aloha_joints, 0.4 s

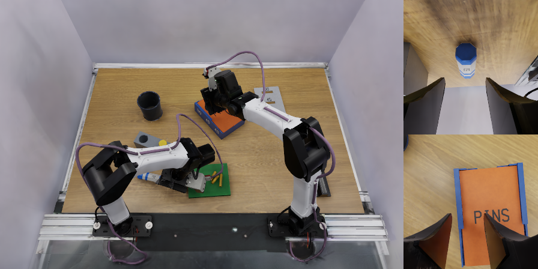R joints 33 112 86 -13 -1 0, 441 -10 129, 63 44 -64, 55 -83 -2, 43. L joints -57 98 60 -66 -14 44, 167 170 61, 7 34 -94, -97 22 1, 54. Camera -172 17 979, 49 1 -87, 0 -100 -1
[-0.995, 1.704, 1.042, -1.154, -0.244, 0.766, 0.63, 0.580, 1.949, 1.494, -0.234, -0.011, 0.005, 0.50]

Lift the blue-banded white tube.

[-0.961, 1.733, 0.891, -0.932, -0.255, 0.819, 0.64, 0.580, 1.949, 1.494, -0.234, -0.011, 0.005, 0.51]
